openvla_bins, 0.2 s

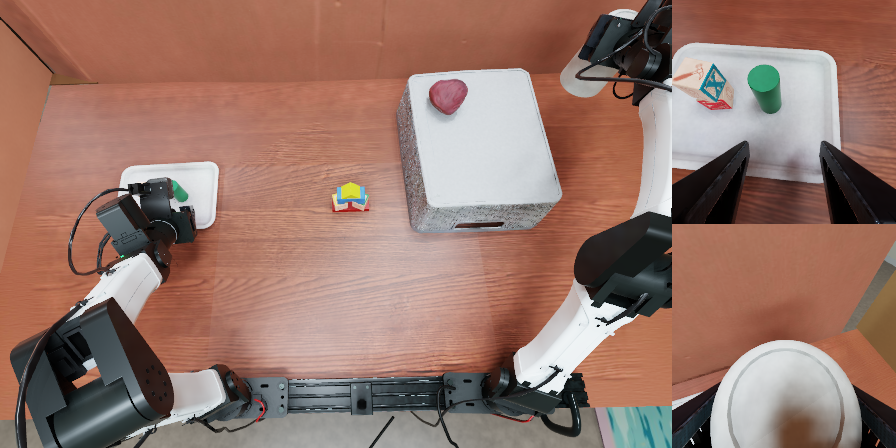R 490 -325 630, 28 -58 77, 95 29 -13, 76. L -341 -24 780, -8 -42 91, 99 -12 4, 52. Camera 784, -3 -35 -94

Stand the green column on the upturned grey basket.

128 128 128 128 128 128 182 123 127 128 126 128 128 131
